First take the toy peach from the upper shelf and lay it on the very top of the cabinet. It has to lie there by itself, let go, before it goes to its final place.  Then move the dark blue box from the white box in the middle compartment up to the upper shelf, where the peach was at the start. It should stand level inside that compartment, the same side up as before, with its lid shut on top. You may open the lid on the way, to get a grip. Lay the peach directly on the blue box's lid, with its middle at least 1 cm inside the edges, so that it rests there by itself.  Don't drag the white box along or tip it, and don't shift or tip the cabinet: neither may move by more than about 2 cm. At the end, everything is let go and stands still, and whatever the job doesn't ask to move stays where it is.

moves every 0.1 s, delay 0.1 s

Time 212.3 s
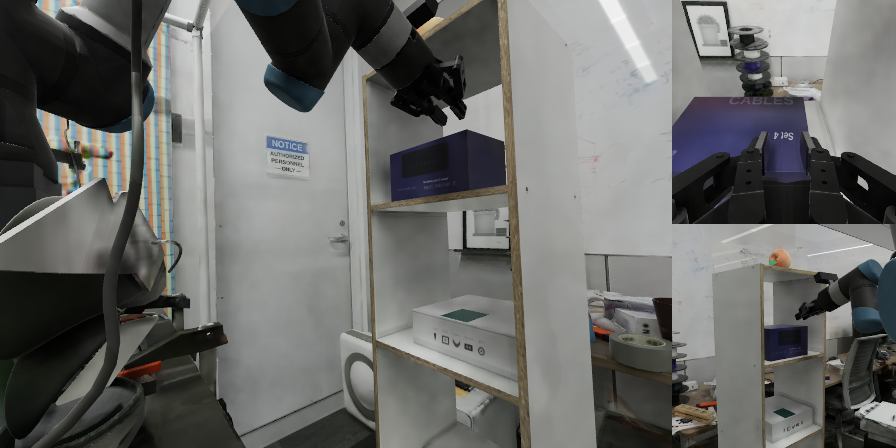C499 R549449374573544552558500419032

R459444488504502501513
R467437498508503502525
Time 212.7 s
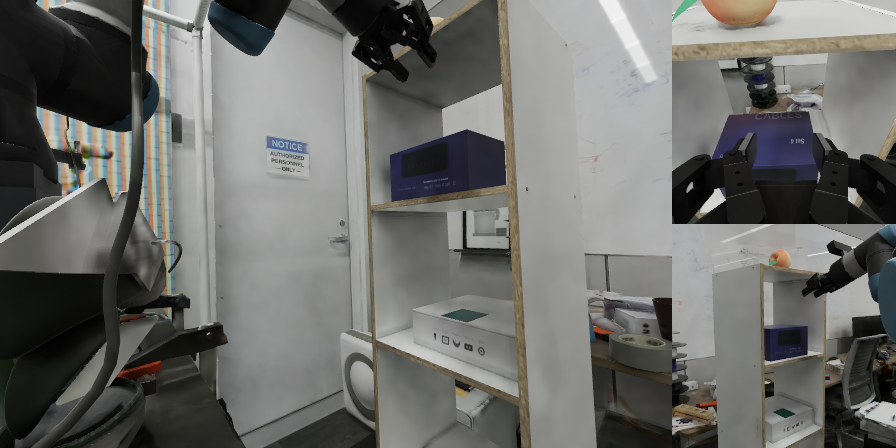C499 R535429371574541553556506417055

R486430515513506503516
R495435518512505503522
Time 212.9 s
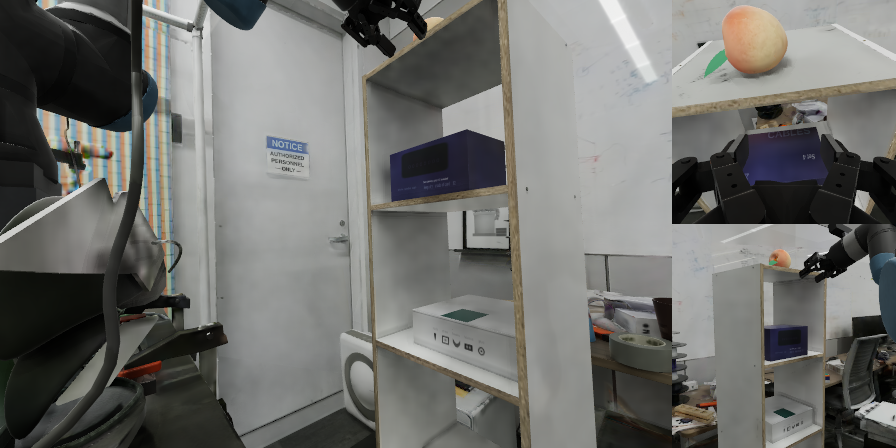C499 R532416374575538554553514416069

R501439519510504502510
R509457516505502501508
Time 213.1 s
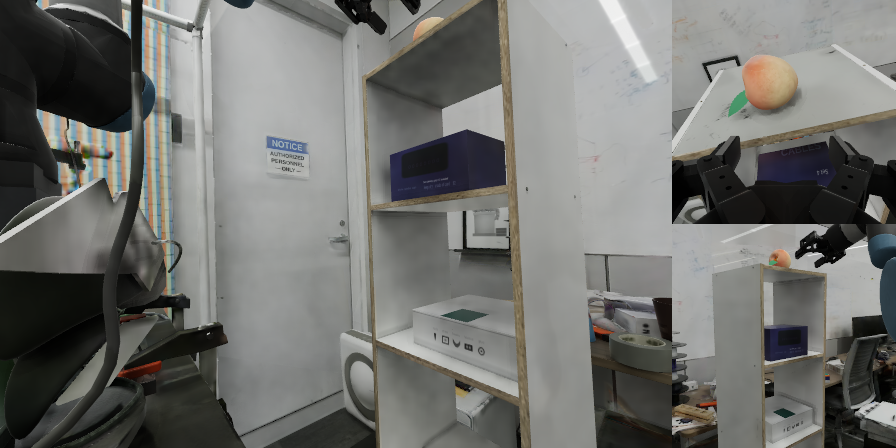C499 R531404377576536554550521416081

R511471513
R508489507
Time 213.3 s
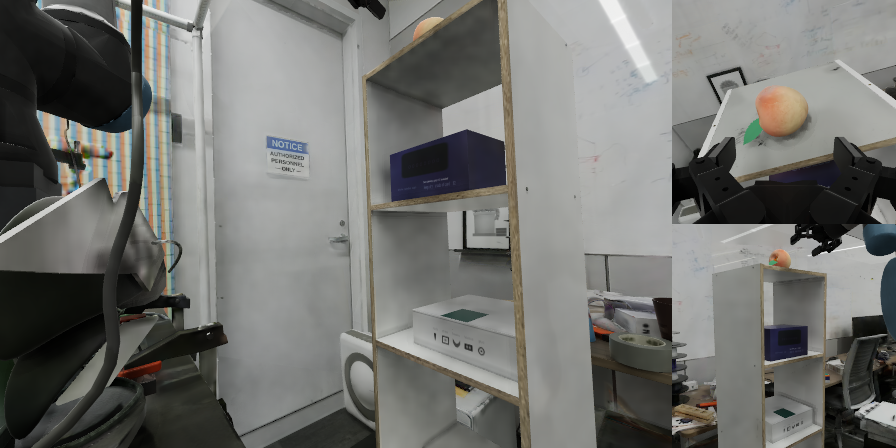C499 R533397380577534554549524416085

R503495503
hold
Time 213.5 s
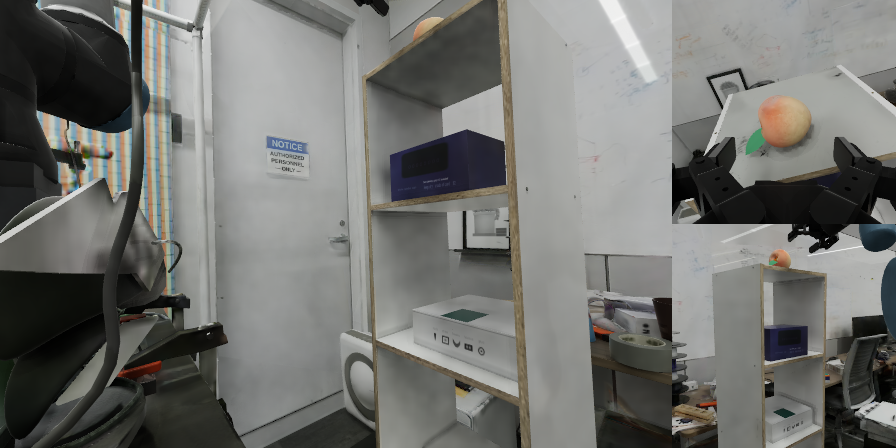C499 R534395381577534554549524416085

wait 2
R509504506
R517508511
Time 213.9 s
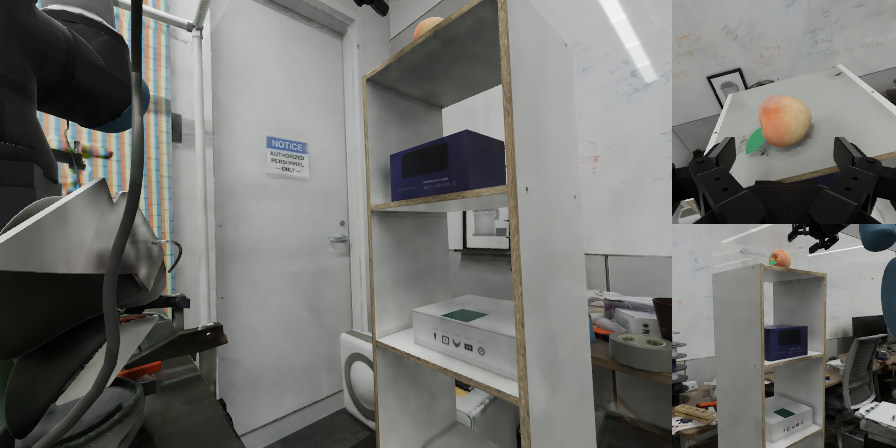C499 R535395381577534554548524416085

R528513519
R532514522
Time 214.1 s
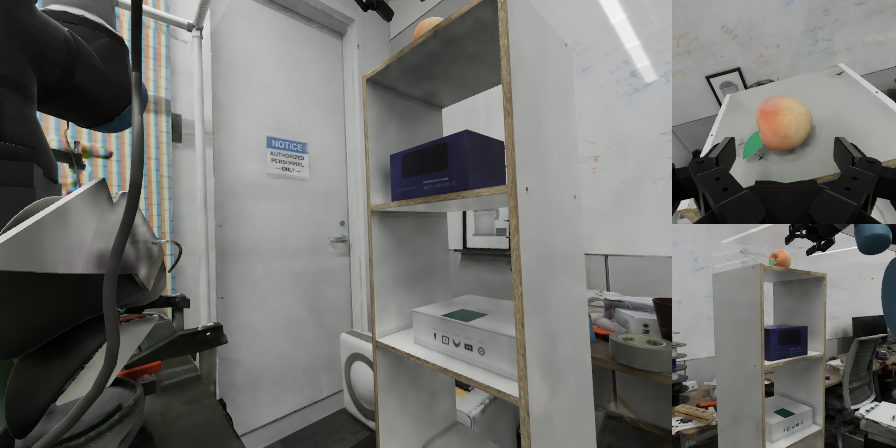C499 R538397383577535554548524416085

R533514524
R530512522
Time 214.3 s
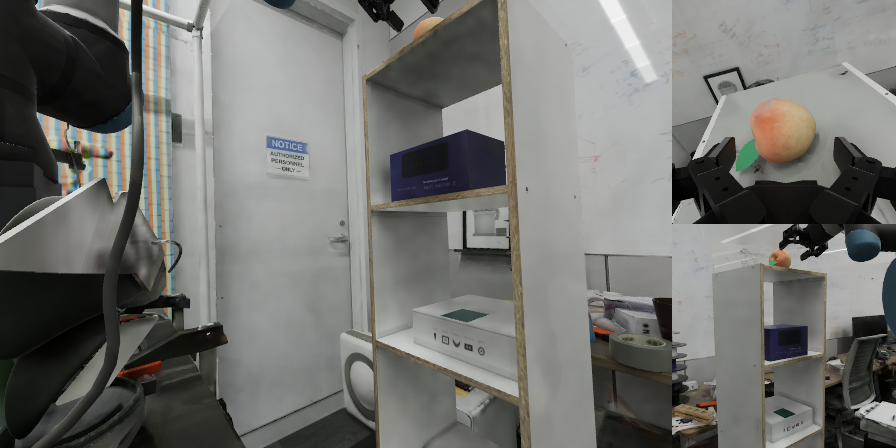C499 R545400388577535554548524416085

R522509517
R517507513
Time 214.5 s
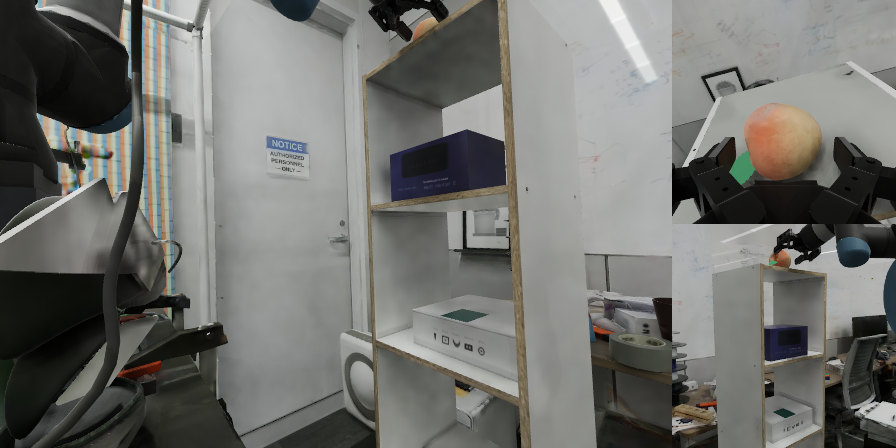C499 R550402391577535554548524416085

R508503506
R504500503
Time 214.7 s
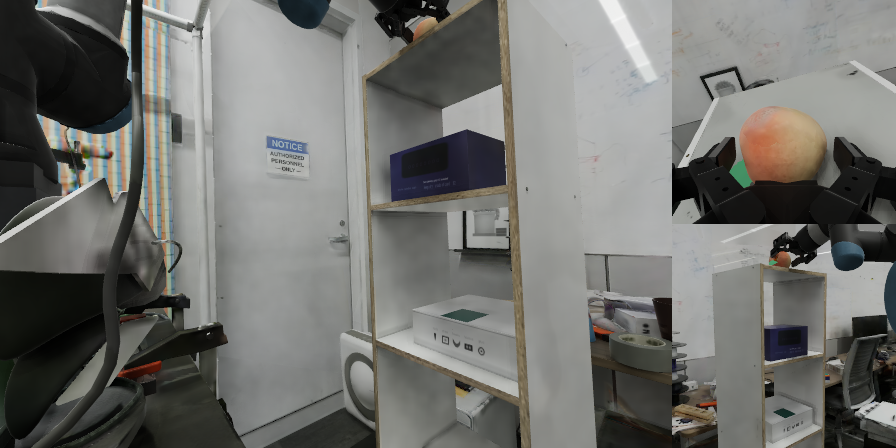C499 R552403393576535554548524416085

hold
hold
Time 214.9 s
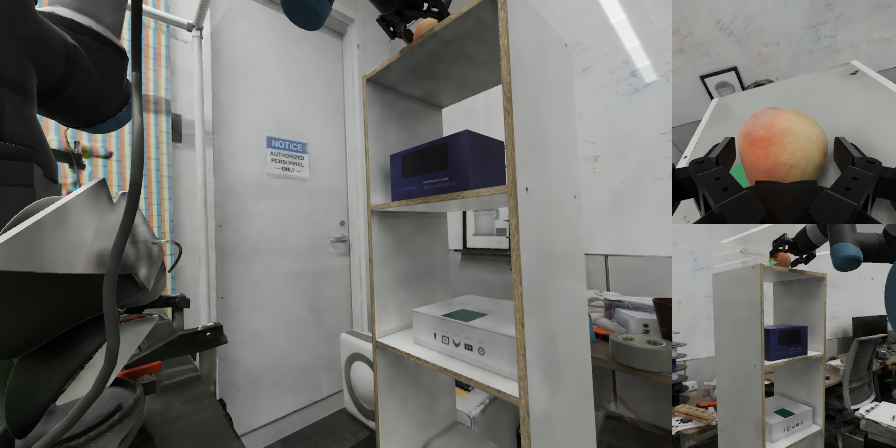C499 R553404394577535554548524416085

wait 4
R501500501500500500460
R501500501500500500460
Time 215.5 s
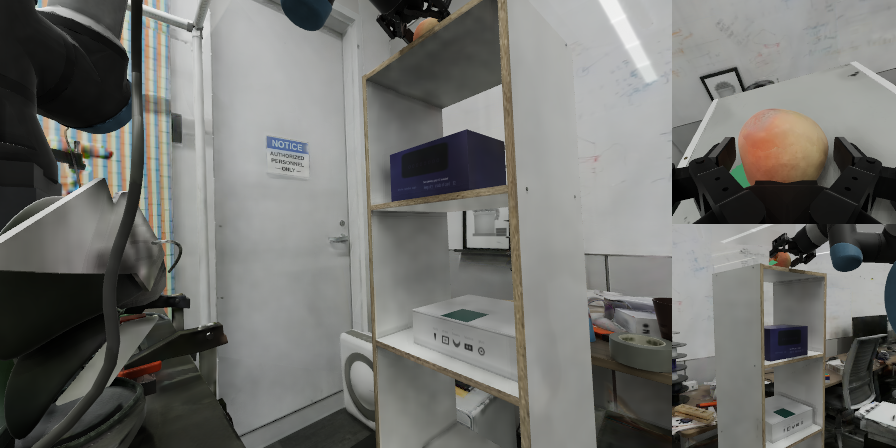C499 R553403394577535554548524416085

R501500501500500500460
R500500500500500500460
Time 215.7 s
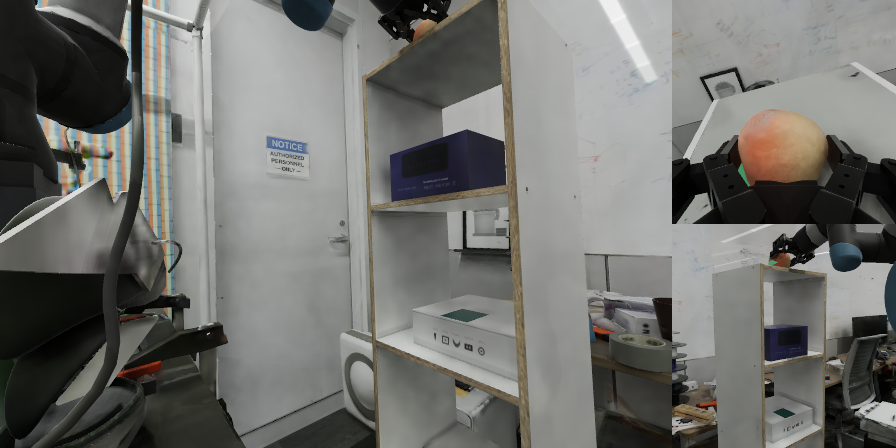C499 R553403394577535554548524416069

R500501500500500500460
R500501500500500500460
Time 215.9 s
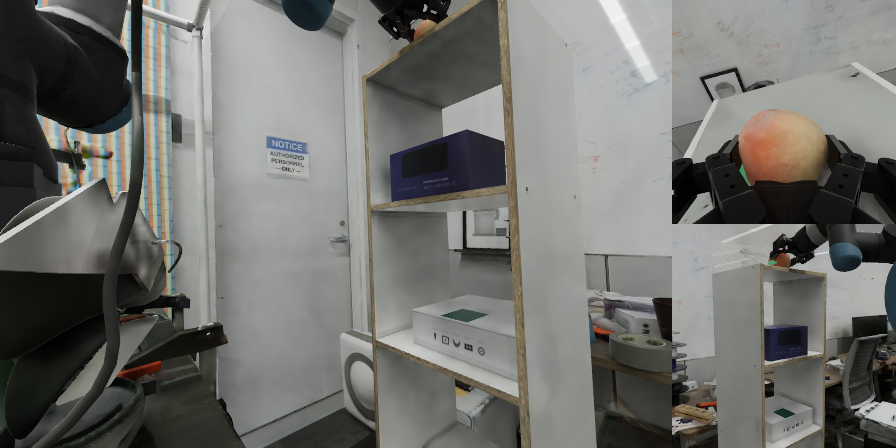C499 R553403394577535554548524416068

R499493499500500500460
R497486498
